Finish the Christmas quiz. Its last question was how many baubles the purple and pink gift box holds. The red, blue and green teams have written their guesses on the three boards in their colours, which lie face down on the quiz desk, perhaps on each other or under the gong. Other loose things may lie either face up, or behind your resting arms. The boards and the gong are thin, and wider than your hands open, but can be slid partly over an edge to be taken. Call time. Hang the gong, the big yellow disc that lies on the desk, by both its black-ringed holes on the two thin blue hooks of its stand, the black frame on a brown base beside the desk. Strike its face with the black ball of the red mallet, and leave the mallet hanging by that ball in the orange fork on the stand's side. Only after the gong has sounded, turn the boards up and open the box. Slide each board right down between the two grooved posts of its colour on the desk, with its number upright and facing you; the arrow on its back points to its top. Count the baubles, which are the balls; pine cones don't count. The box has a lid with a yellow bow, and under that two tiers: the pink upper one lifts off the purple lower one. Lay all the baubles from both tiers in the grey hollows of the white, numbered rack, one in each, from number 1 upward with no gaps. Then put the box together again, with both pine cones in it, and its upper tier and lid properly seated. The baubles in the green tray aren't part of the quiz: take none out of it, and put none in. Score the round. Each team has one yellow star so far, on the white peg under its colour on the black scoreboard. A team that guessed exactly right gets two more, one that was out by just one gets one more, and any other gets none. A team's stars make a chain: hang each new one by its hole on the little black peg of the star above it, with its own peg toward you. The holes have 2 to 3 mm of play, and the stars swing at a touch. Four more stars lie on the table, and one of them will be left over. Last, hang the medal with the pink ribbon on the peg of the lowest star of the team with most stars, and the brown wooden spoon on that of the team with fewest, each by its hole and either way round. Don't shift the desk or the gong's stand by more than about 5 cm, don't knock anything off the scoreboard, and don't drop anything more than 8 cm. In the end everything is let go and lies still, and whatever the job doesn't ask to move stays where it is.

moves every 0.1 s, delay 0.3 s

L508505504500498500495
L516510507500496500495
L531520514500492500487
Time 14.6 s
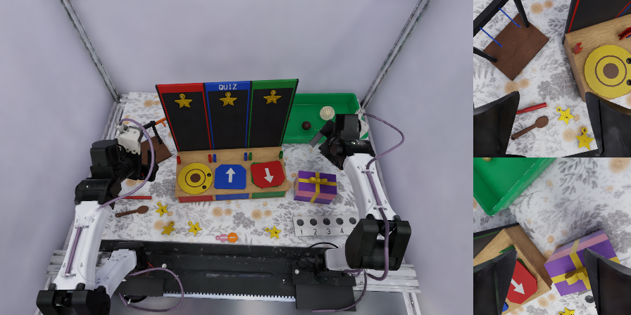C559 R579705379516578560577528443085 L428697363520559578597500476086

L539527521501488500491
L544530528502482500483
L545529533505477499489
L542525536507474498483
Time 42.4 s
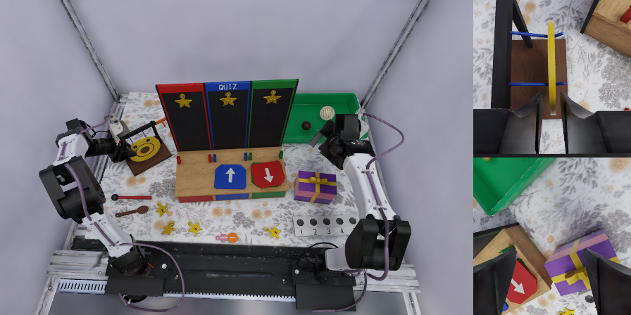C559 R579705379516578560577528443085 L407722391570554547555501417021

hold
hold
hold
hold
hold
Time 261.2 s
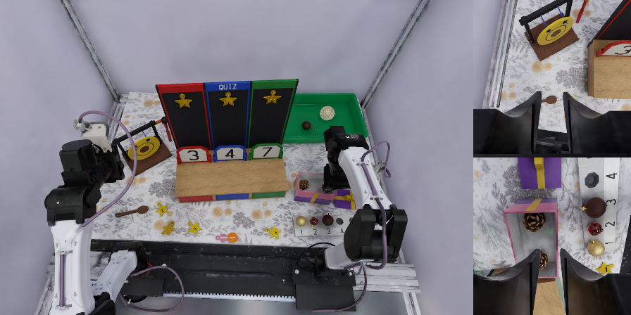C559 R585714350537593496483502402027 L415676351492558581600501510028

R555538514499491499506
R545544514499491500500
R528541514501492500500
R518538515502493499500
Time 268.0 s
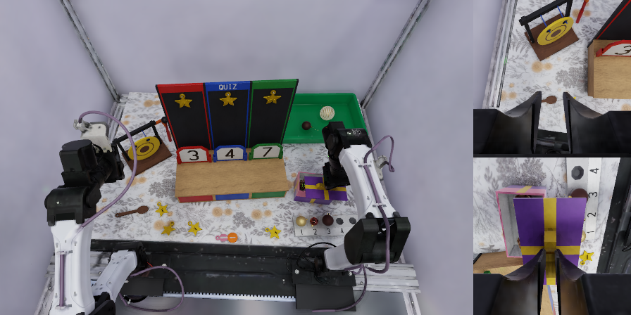C559 R577707350535594494491497400013 L415676351492558581600501510028

R500518512505503498490
R502519505503502498490
R502511503502502498490
R502503504502501498490
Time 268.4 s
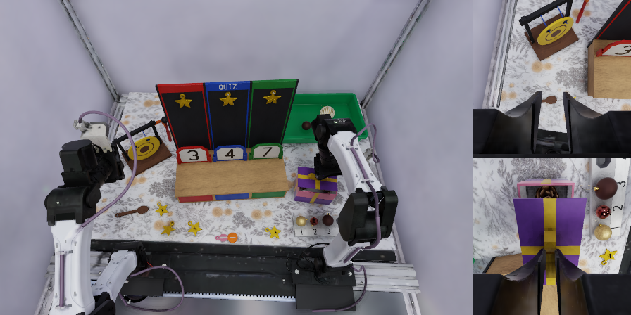C559 R576713357535594494487498401013 L415676351492558581600501510028

R501498503
R501497501
R501497500
R501497499
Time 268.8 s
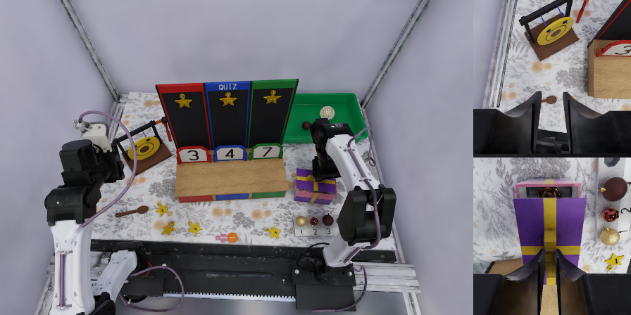C559 R576717358535594495487500401013 L415676351492558581600501510028

R502497499
R502497499
R503497499
R502497499
R502498499
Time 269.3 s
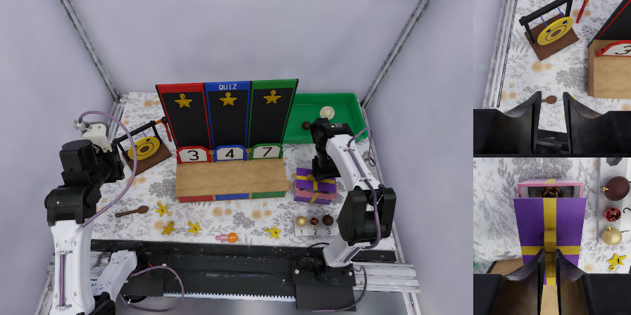C559 R576717359535594496486500401013 L415676351492558581600501510028

R501498499
hold
hold
hold
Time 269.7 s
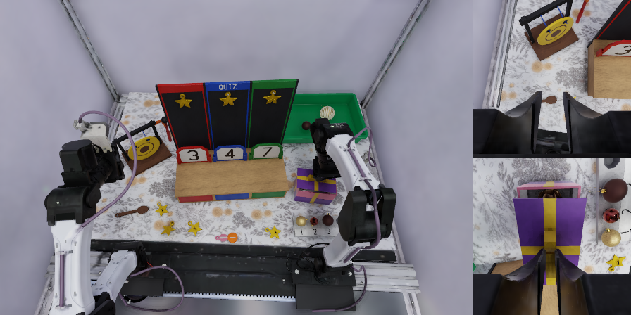C559 R576717358536593495485500401013 L415676351492558581600501510028

hold
hold
hold
R502503500
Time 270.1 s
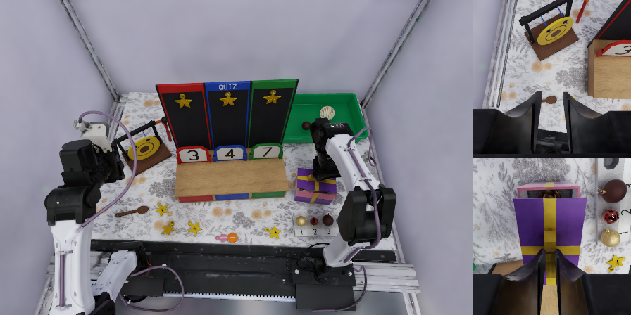C559 R576717358537593495486500401013 L415676351492558581600501510028

R505507500500499501490
R507510500
R508513500499497501490
R508512499
R506509500
R504507500
R503507500
R503507499
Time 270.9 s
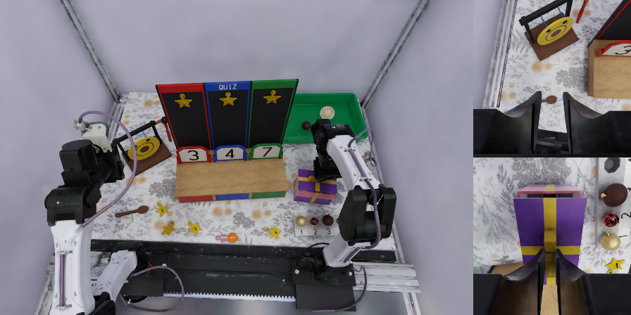C559 R578718358536593495487499401013 L415676351492558581600501510028

R503507499
R503506499
R502503500
hold
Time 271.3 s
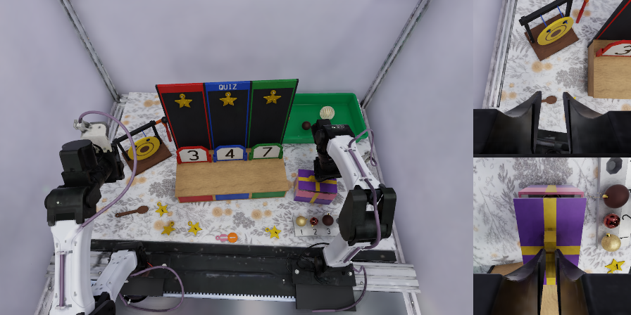C559 R578719358536593495488499401013 L415676351492558581600501510028

hold
hold
hold
hold
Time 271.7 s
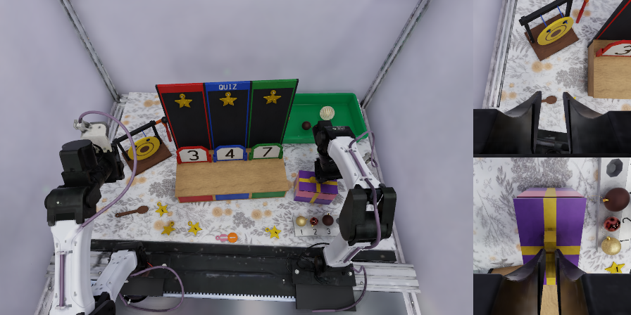C559 R579720358536593495488499401013 L415676351492558581600501510028

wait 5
R499501499
R499503499
R500505500
R500506501
R500504503
R500503503
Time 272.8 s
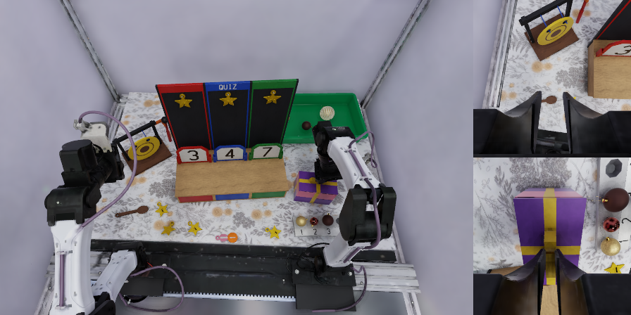C559 R579721357536593494488498401013 L415676351492558581600501510028

R500503502
R500503502
R500503502
R500503502
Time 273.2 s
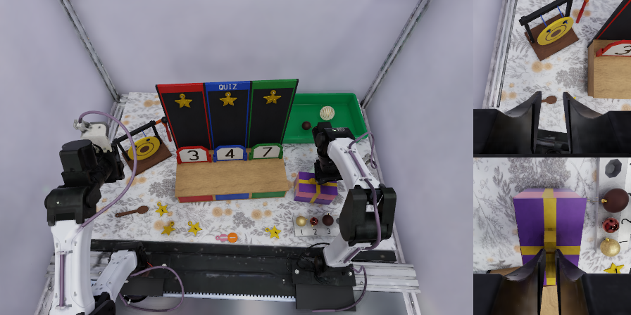C559 R579721357536593494488499401013 L415676351492558581600501510028

R500503502
R500503502
R500503502
R500503502
R500503502
R500503501
R499503501
R499497501
R500491501
R498487502
R497483502
R494484504499501500490
R490486503497500499490
R491490499496500499490
R493492496496500499490
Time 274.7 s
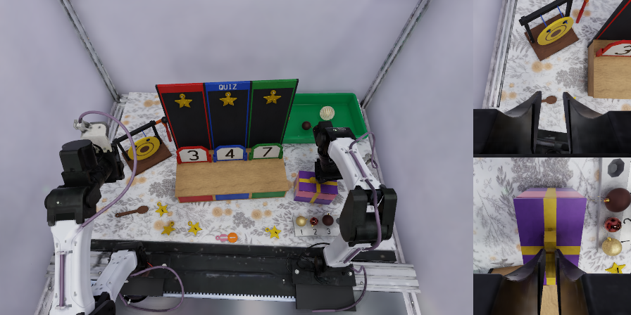C559 R579720358536593496488500401013 L415676351492558581600501510028

R494491495
R495490496
R495490497
R496492497
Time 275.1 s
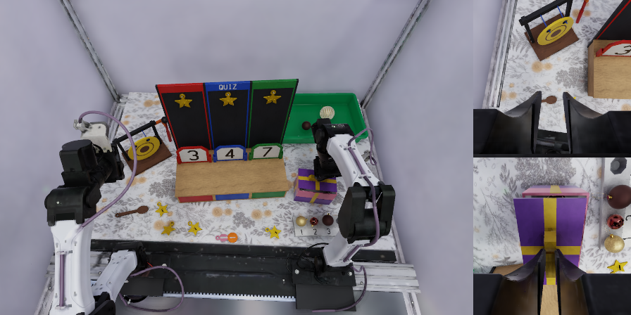C559 R578720359536593495488499401013 L415676351492558581600501510028

R498496496
R500499496
R501500498
hold
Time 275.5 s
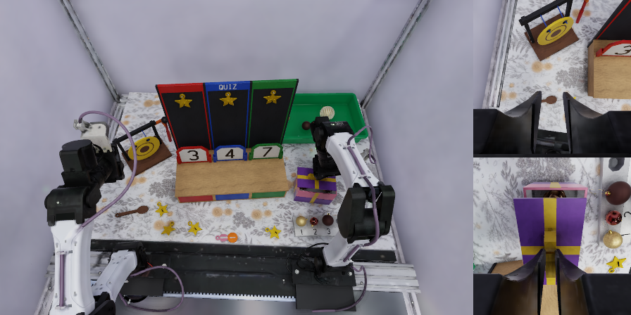C559 R577717359536593494488499401013 L415676351492558581600501510028

hold
hold
R502503501502500500490
R505506500
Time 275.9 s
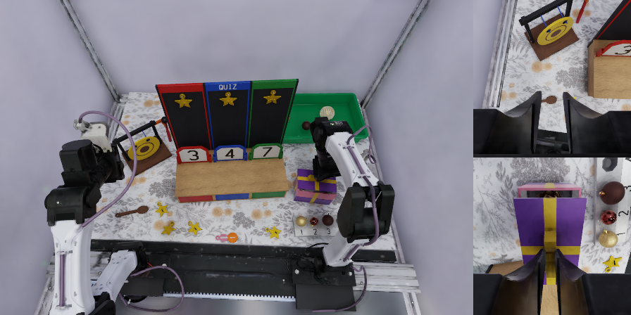C559 R577717358536593493488497401013 L415676351492558581600501510028

R506508500503500501490
R507510499503500501490
R507507499503500501490
R506503500504500501490
R504499501504500501490
R503499500504499501490
R503499500503499501490
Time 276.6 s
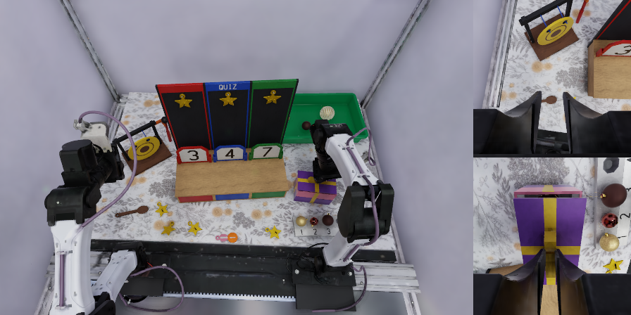C559 R577720358536593492487497401013 L415676351492558581600501510028

R503499499503499501490
R503499499
hold
hold
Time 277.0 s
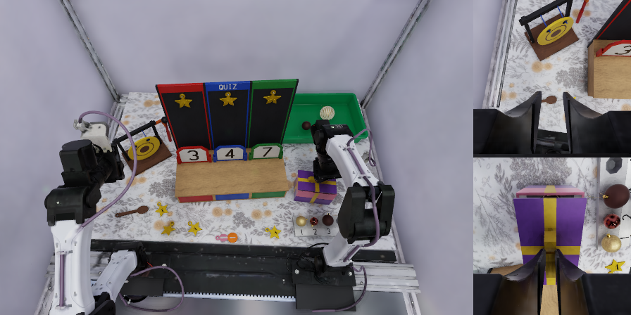C559 R578720358536593494488498401013 L415676351492558581600501510028

R499502501
hold
hold
hold
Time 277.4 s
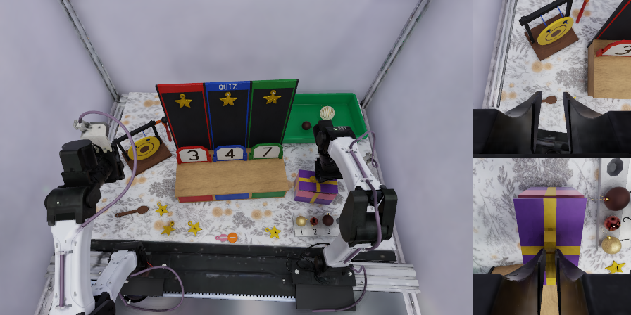C559 R578720358536593496488500401013 L415676351492558581600501510028

hold
R500503499
R500506499
R501508500
R501509501
R501506502
R501504502
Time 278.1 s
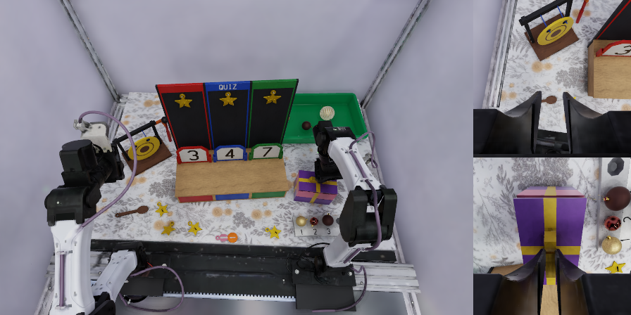C559 R578721358536593495488500401013 L415676351492558581600501510028

R500502502
hold
hold
hold
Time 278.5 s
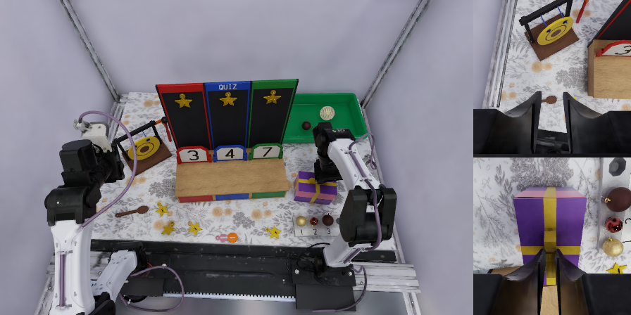C559 R578722358536593496488500401013 L415676351492558581600501510028

hold
hold
R501501500499501500528
R500501500499501500528
R501501500499501500525
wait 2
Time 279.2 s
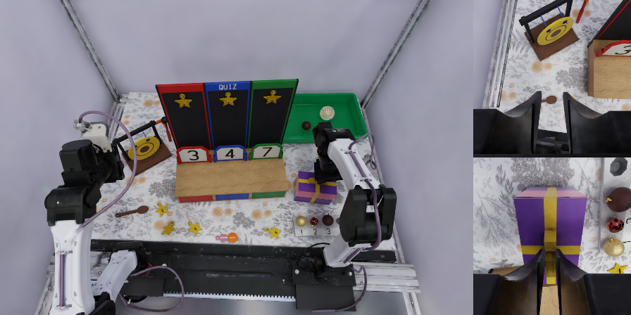C559 R579722358536593496488500401026 L415676351492558581600501510028

hold
hold
hold
hold
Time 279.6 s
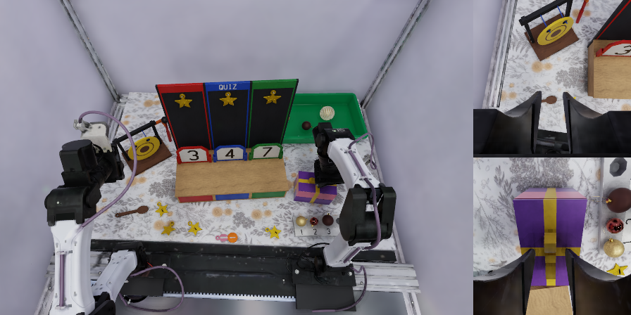C559 R579723358535593495488499401040 L415676351492558581600501510028

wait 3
R499487500
R499477500
R499464499
R499458496499499500500
R495468490497493499500
R490480486495488499500
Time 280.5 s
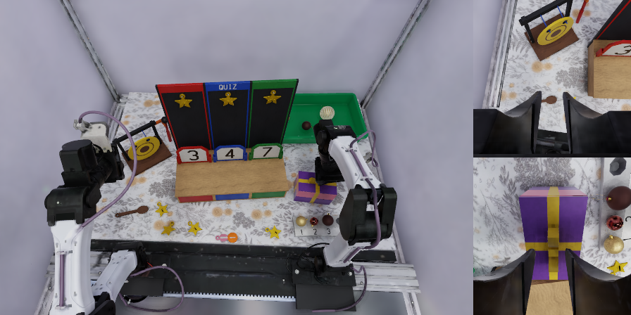C559 R579718359535594496487501401040 L415676351492558581600501510028

R481497481493477499500
R473502481494467500500
R468506480495459500500
R467508479496455501500
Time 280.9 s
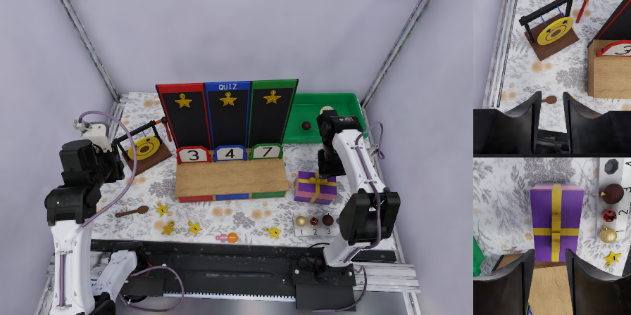C559 R577709359535593497493500400040 L415676351492558581600501510028

R467508481497453501500
R468509483497452502500
R470510484498452502500
R471511484498452502500
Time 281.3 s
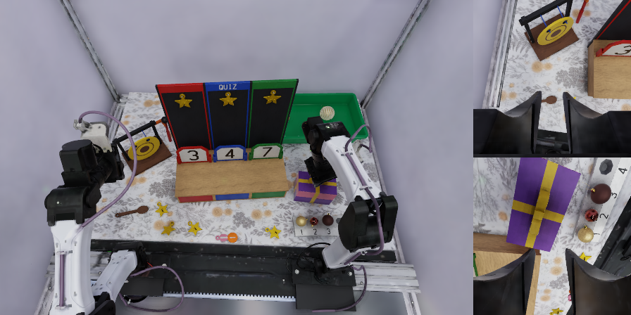C559 R569711353535594502526492404040 L415676351492558581600501510028

R473511484498452503500
R473511484498451503500
R475511484498451503500
R476512483498451503500
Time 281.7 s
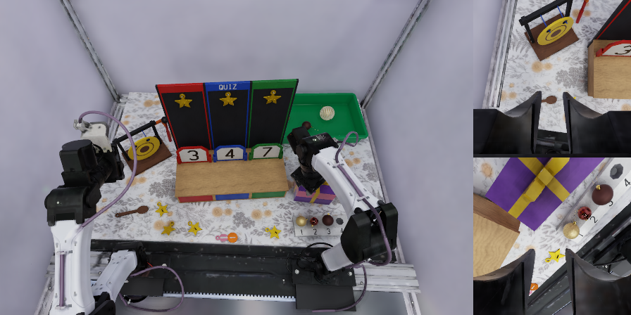C559 R560714346530595510564488424040 L415676351492558581600501510028

R477512484498451504505
R478512484498451504505
R478512484498451504500
R478513484499451504500
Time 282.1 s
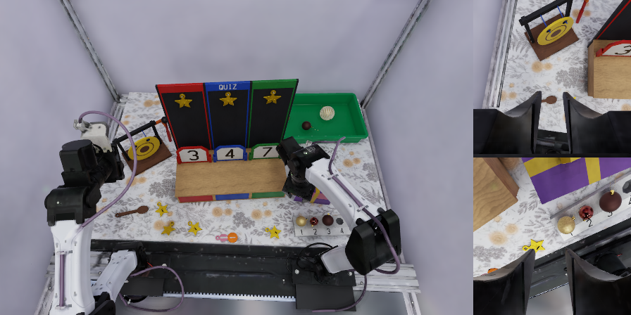C559 R553717339521596517593486465041 L415676351492558581600501510028

R479513484498451505500
R480513485498451505500
R481513486498451505500
R480514485498450505500
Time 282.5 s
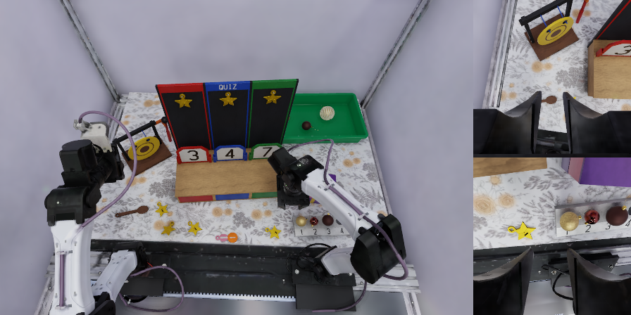C559 R548720334512598518599487503044 L415676351492558581600501510028

R481515485498450506500
R481515485498450506500
R481515486498450506500
R480515485498450507500
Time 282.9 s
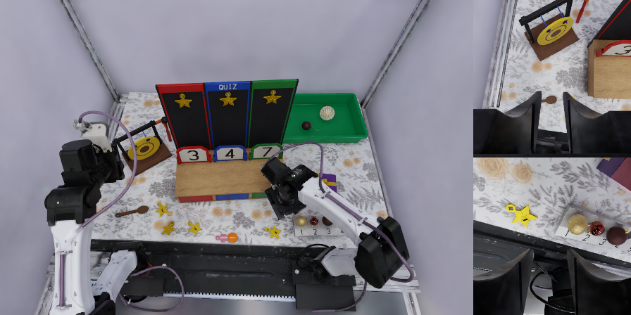C559 R544724328502599514586491550044 L415676351492558581600501510028

R481515487498454507500
R483516487498457507500
R485522492499467506500
R487530494500475506500
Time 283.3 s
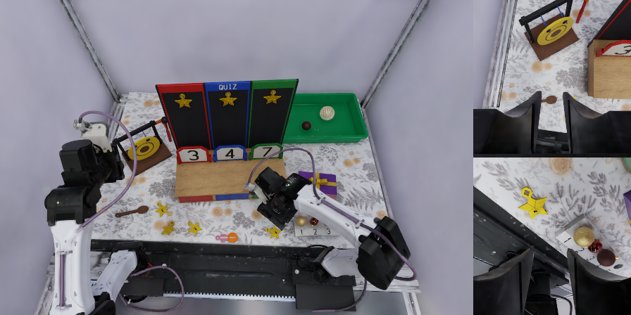C559 R541728323496600508561496579044 L415676351492558581600501510028

R489531498501484505500
R489530500501489505500
R488520502502492506500
R488513502502494506500
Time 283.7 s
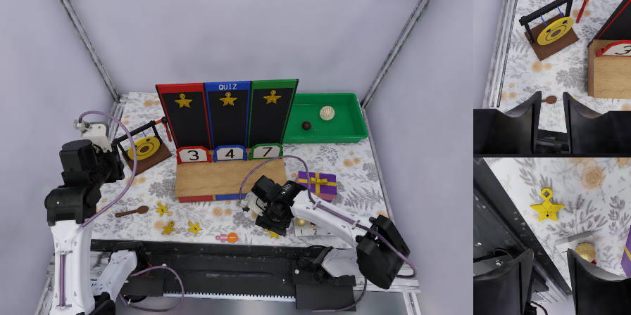C559 R540734320493600503537500593044 L415676351492558581600501510028

R489508501502495506500
R490506500502496505500
R492506499501496504500
R493506498501496504500
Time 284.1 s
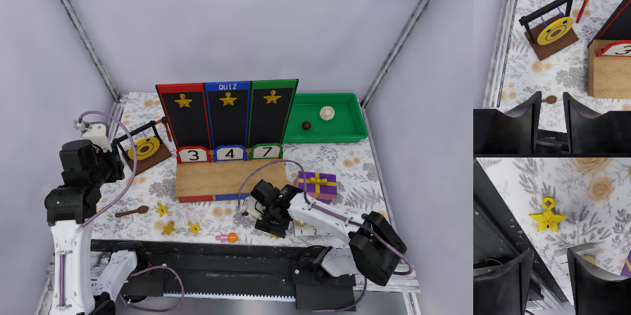C559 R539738321492600503533500595044 L415676351492558581600501510029

R495504498500496503500
R496502499500497502500
R496500501
R498499500
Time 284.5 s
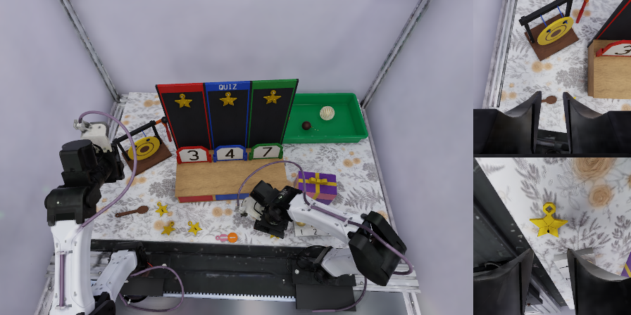C559 R538740321490599503531500595044 L415676351492558581600501510029

hold
hold
hold
R501505500500502500500
